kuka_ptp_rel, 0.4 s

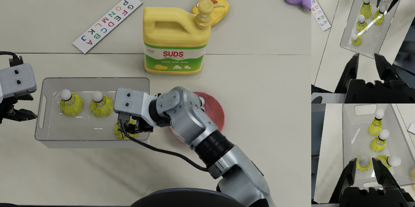R joints -69 0 34 38 -6 34 60, 307 117 72, 1 69 -72, 100 -5 -4, 36. L joints -53 78 -31 31 -16 14 -87, 294 300 151, 17 -39 -90, -92 -39 0, 36. Camera 77 31 742, 38 3 -92, 8 -100 0

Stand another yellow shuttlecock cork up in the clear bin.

R: PTP_REL {A1 -2.94, A2 -1.42, A3 4.19, A4 -9.62, A5 -3.15, A6 12.26, A7 2.45}
R: GRIP(36.8)
L: GRIP(36.9)
